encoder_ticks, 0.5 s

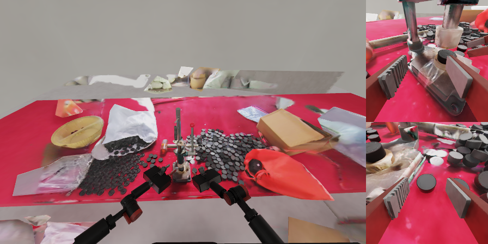R joints 112 -90 -117 -65 12 28 -3, 554 -88 40, 76 36 -54, 43 -91 0, 48. L joints -88 -89 131 -76 11 0 -11, 557 78 72, 72 -63 -28, -65 -76 1, 49. Torso joints 617. Base. Camera 104 -2 783, 80 0 -60, 0 -100 -1
3321,1028,721,1309,2189,2362,2018,48,1050,1034,3536,1186,2176,2046,1924,49,617,0,0,2048

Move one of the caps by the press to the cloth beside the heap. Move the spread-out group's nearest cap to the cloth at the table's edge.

3321,1028,721,1310,2189,2362,2018,49,1091,1053,3373,1139,2302,2146,1782,49,617,0,0,2048
